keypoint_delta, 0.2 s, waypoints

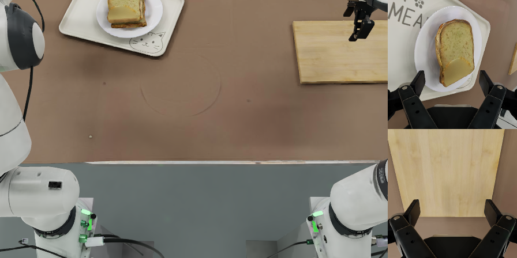R 454 924 727, -5 100 0, 1 0 -100, 87. L -316 940 892, 64 77 2, 77 -64 0, 82. Camera 1063, -1 92 40, 100 1 0

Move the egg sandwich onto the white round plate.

R499499500502500505502500496 L485443503495515495477509494
